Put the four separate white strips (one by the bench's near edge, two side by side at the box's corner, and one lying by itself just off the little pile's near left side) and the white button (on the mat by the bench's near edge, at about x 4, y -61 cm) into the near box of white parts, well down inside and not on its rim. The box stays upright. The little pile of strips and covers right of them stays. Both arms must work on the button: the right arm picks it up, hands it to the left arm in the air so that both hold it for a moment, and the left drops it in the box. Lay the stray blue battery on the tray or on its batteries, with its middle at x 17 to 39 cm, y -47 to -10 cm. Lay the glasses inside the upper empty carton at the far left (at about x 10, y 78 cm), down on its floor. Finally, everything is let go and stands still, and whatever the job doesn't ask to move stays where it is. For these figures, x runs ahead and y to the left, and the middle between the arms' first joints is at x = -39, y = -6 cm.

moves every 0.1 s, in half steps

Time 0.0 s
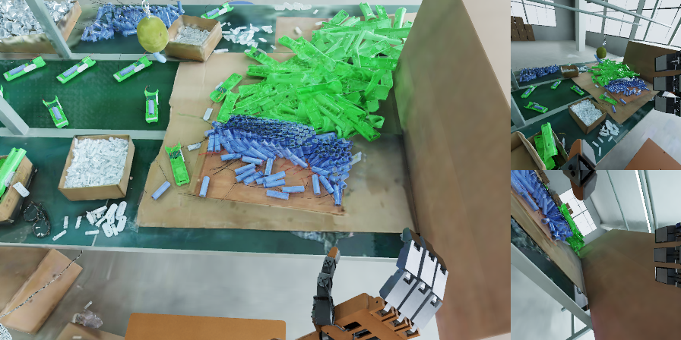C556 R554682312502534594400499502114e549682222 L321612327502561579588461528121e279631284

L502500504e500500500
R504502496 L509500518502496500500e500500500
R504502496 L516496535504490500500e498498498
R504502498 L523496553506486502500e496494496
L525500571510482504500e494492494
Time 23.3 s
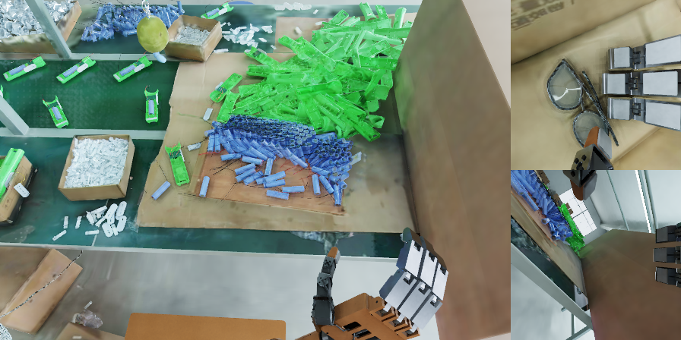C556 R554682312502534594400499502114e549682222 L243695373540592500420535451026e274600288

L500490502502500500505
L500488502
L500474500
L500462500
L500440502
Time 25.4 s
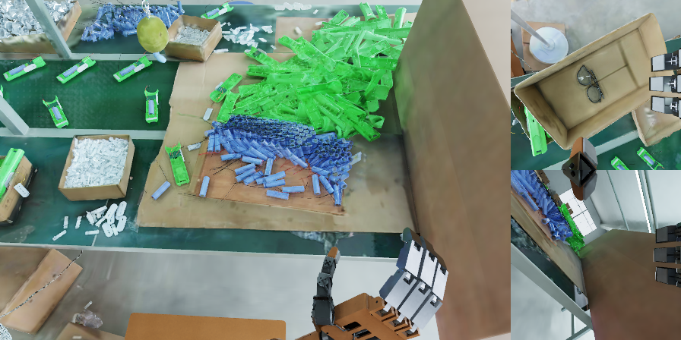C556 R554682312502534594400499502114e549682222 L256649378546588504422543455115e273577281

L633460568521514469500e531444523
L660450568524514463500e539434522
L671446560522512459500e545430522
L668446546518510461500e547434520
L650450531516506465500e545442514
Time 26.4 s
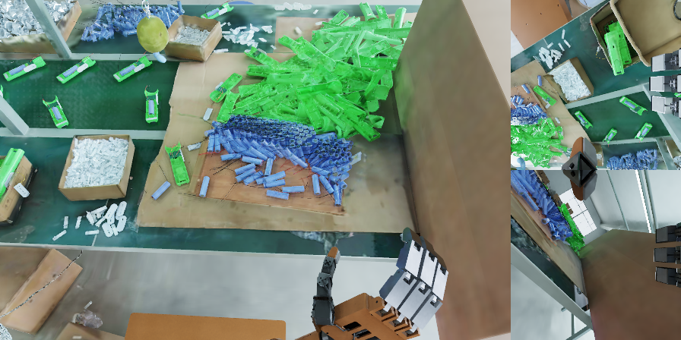C556 R554682312502534594400499502114e549682222 L312631396582555515448583479115e288555288

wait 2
L506504500500498498500e504498504
L520520493496496492500e508496508
L537538484491496486500e517496513
L553556477489492481500e523494521
L565570469487486475500e531494526
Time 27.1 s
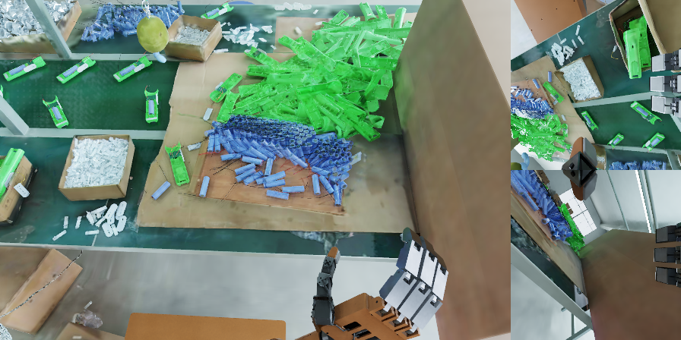C556 R554682312502534594400499502114e549682222 L321640393587545518461587472115e292554291

L572580458483482471500e538494530
L576586450478476469500e544496536
L575588446477470471500e548498540
L571590440477466471500e552502540
L565588437477462473500e554504539
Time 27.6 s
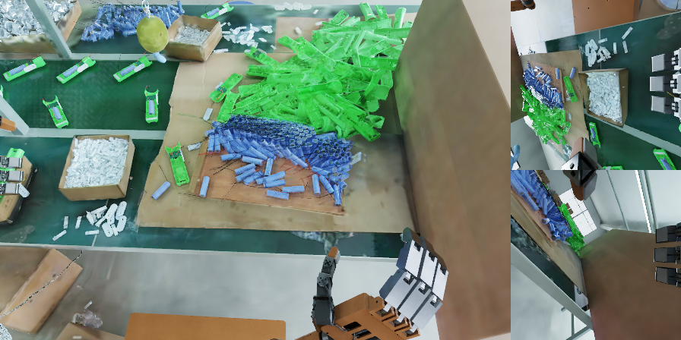C556 R554682312502534594400499502114e549682222 L340663379590524537498586449115e304554300

L557586435475458477500e554508539
L549580434475458481500e554512537
L541572436477458487500e552512534
L533564442482458491500e550514530
L525556447484462493500e541514526
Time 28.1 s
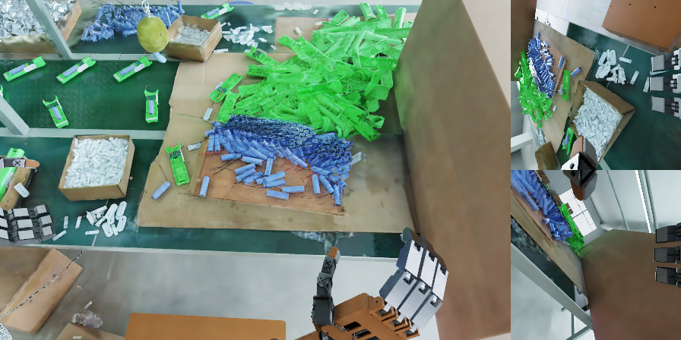C556 R554682312502534594400499502114e549682222 L351682363572522566533573439115e317556309

L518544455486470497500e535512520
L512530467490478498500e527510515
L507518482494488498500e514506507
L502508492e504502504
L500502498
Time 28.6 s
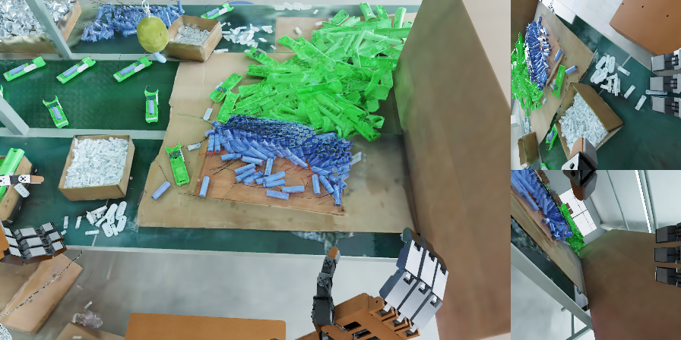C556 R554682312502534594400499502114e549682222 L354688357563526573542568440115e322558312

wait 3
L502500500
L504502500
L504502500
L504502500
L504504500
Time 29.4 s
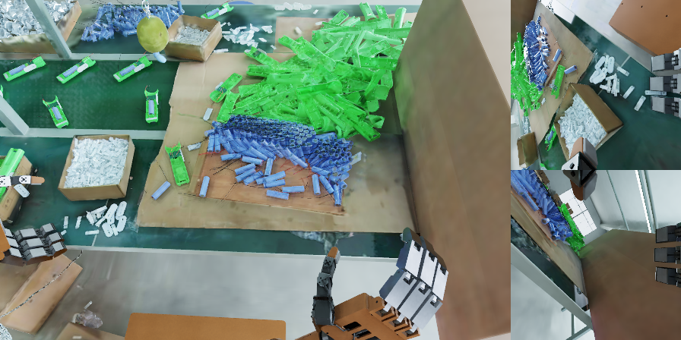C556 R554682312502534594400499502114e549682222 L354689356562527573542568440115e323558312

L504504500
L504502500
hold
L502502500
L502504500
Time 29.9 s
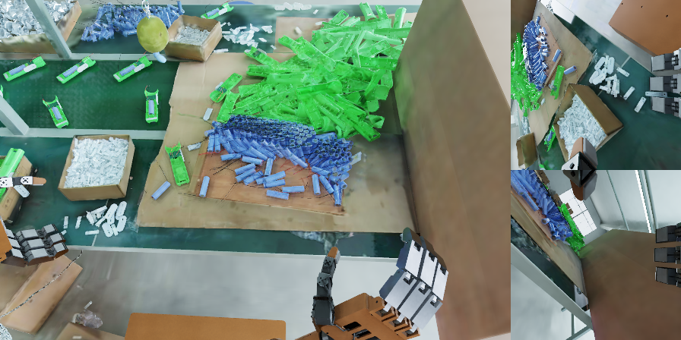C556 R554682312502534594400499502114e549682222 L354689356562527573542568440115e324559313

L500506500
L500506500
L502504500
hold
L500504500
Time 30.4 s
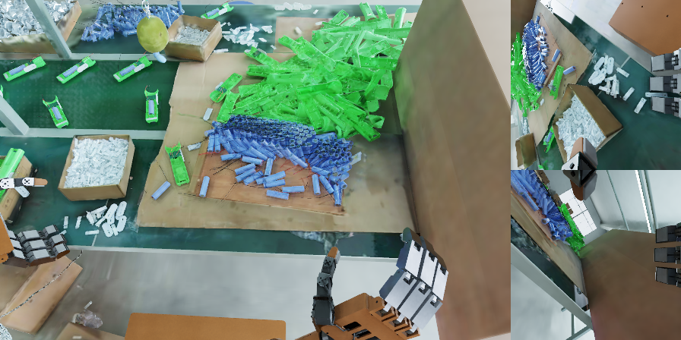C556 R554682312502534594400499502114e549682222 L355691356562527574542568440115e324560313

L500504500
L500500500
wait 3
L498502504
L498502508
L499500512
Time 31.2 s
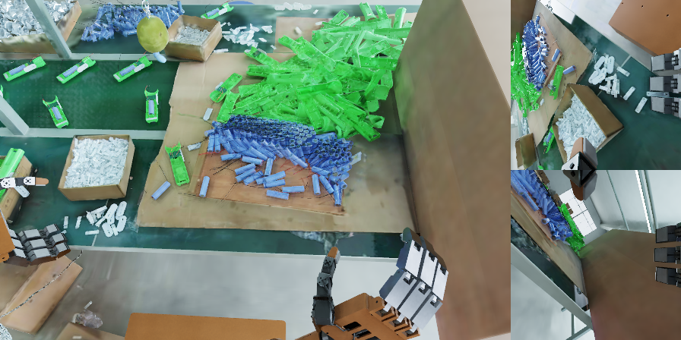C556 R554682312502534594400499502114e549682222 L355691357563526573542568440115e324560314

L497500512
L494502510
L492504508
L492506506
L492506506
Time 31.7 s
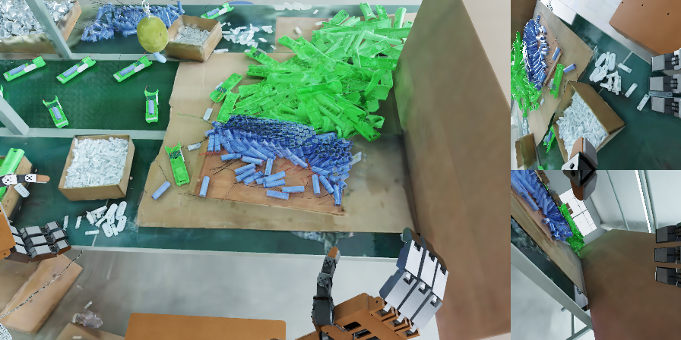C556 R554682312502534594400499502114e549682222 L354692359563526573542567439115e323562314

L492506506
L492508506
L492510502
L492512498
L492512498502500502493
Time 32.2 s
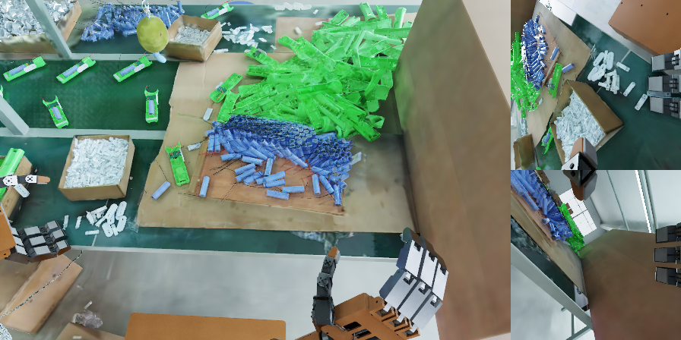C556 R554682312502534594400499502114e549682222 L353694360563526573542567439111e323563315

L482512499502498502493
L490510496500500500494
L496508498500500500493
L496510496500500500494
L494510494500500500493
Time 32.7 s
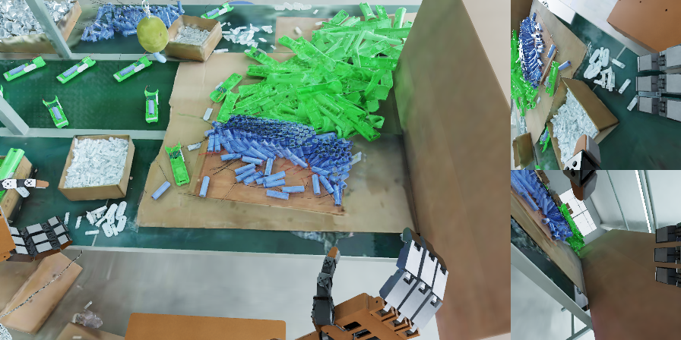C556 R554682312502534594400499502114e549682222 L351696359563526573542568440093e323564315

L496502498500500500494
L498494500500500500492
L500468500500498500494
L500446500500498500493
L500466500
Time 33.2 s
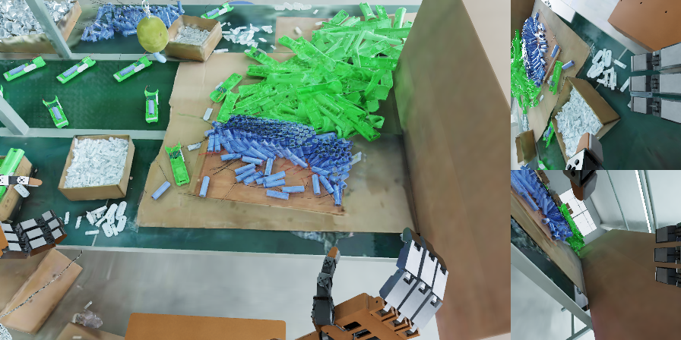C556 R554682312502534594400499502114e549682222 L350690359562526574542568440079e322560313

L500492500
hold
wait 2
L513482515500520504500
L526466531500538508500
L532460536500546510500
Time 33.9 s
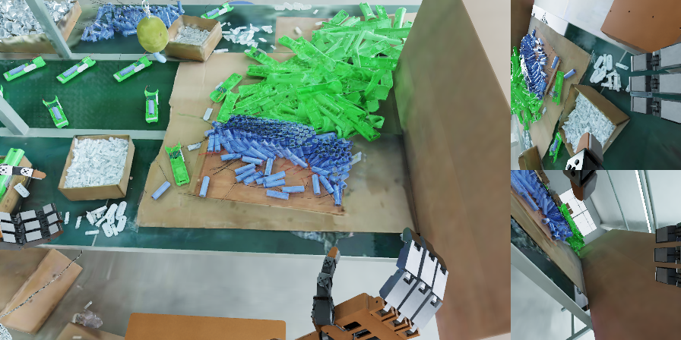C556 R554682312502534594400499502114e549682222 L354685362574529560527569433079e324558312

L536460534500550510500
L538462530504554510500
L539464528504558510500
L541464524507560512500
L541464520508562510500
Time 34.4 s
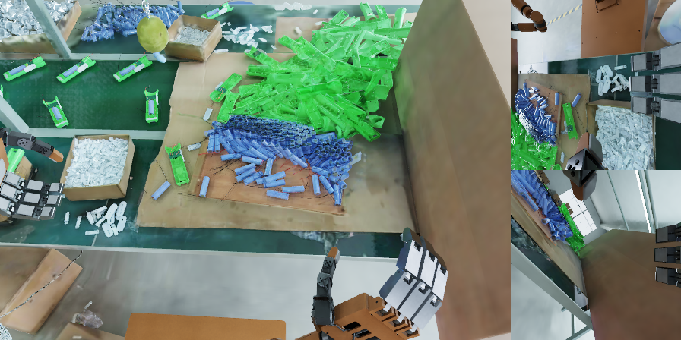C556 R554682312502534594400499502114e549682222 L365675370592536514482572433079e332554312

L539470514508564510500
L537476510510564509500
L538486506515564511500
L538494504517564511500
L544502498521566515500
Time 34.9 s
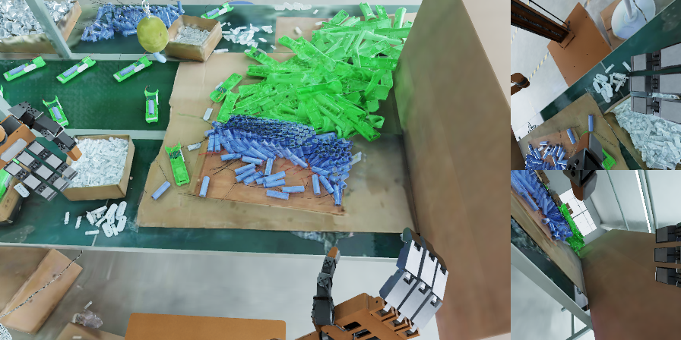C556 R554682312502534594400499502114e549682222 L376672371580547464442574467079e337549309

L548506498527564517500
L544510496529560515500
L538514496531556513500
L528516497524550509500
L518516501520546507500e477522517
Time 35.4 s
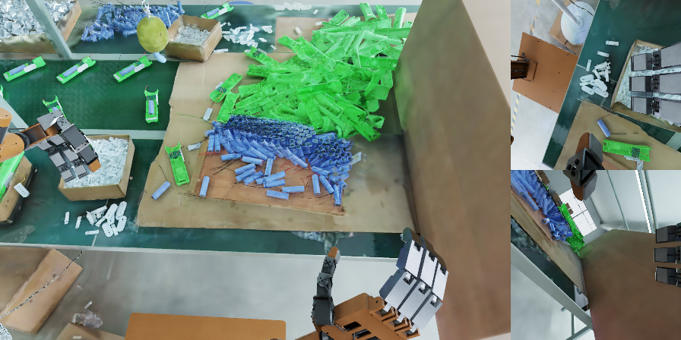C556 R554682312502534594400499502114e549682222 L386675370550566444430569520079e347548309

L514542507514536505500e464550536
L508570510510528504500
L504548504504514502536
L500514498500504500536
L500498502500500500509
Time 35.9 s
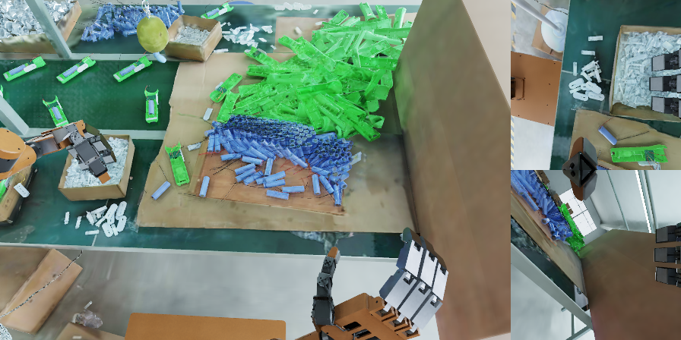C556 R554682312502534594400499502114e549682222 L388684371539571441433566535115e342557315

hold
hold
hold
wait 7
L496454496496490500500
L494408496494478500500
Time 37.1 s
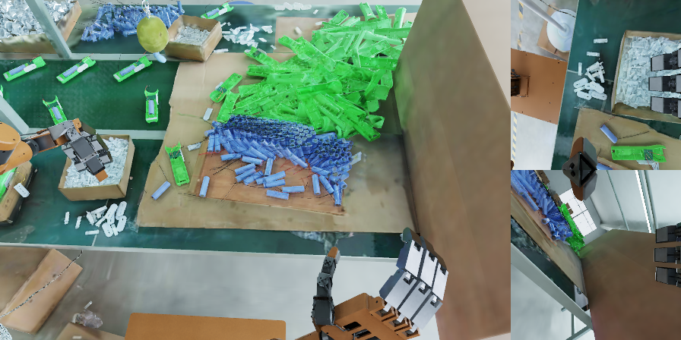C556 R554682312502534594400499502114e549682222 L387678370542569441431566529114e344553312

L502424506492468498500
L510458508488464497500
L513476511484456495500e508500500
L511480519482450493500e493518514
L501478528479444489500
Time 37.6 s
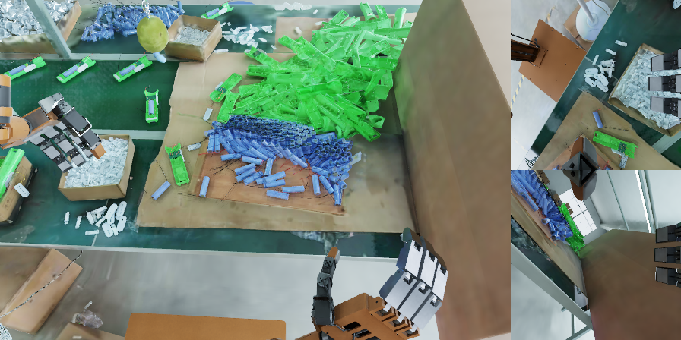C556 R554682312502534594400499502114e549682222 L388667375565561454429570492114e348547308

L496480532479438487500
L484482535479432483500
L472486535479430479500e469544530
L456486532481426475500e457540524
L443488527483424475500
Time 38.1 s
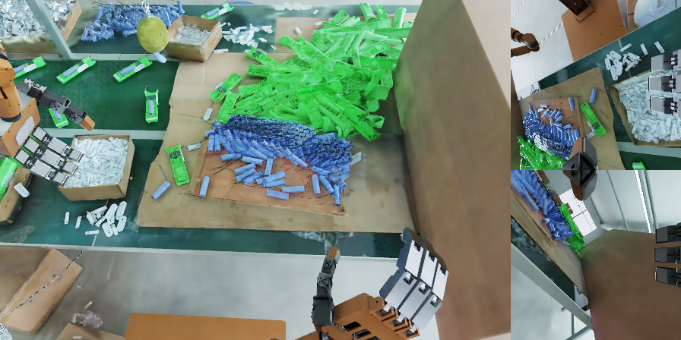C556 R554682312502534594400499502114e549682222 L381661385592540498466574442114e341556314

L437492517487424475500
L430496509491424474500
L428498500493426476500
L429500491493426478500
L437506485489430479500
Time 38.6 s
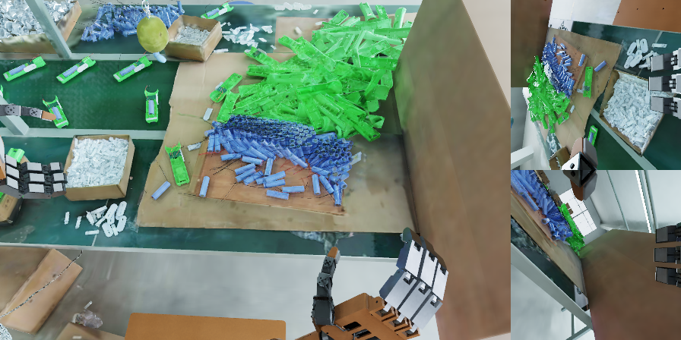C556 R554682312502534594400499502114e549682222 L362661387577522560530570435114e325560314

L445512483487434479500
L451522476485436475500
L457532472483438471500
L458538466484442467500e395560479
L458540462486442465500e378570466
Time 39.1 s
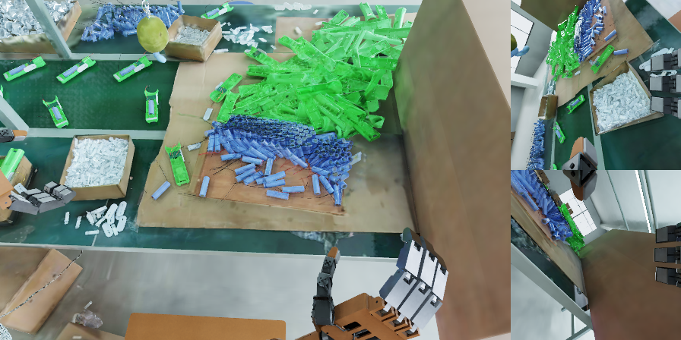C556 R554682312502534594400499502114e549682222 L349668379535519592579547460114e304570309

L454548456490442464500
L456550452494442466500
L461562450496444468500
L469572449500448468500e394604411
L482576469501468480500e433602441
